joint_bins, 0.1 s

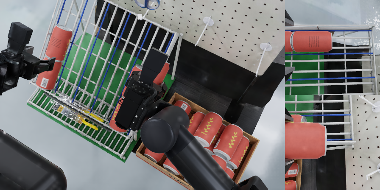R joints -52 -31 69 -112 -107 18 -77, 487 4 332, 69 15 -71, 8 -99 -13, 64. L joints 8 89 -23 -134 96 10 53, 408 342 296, 72 13 -68, 9 -99 -10, 71. Camera 140 -177 1111, 35 21 -91, 51 -86 0

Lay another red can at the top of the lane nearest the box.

123 142 133 140 140 126 125 57 128 128 128 128 128 128 128 168
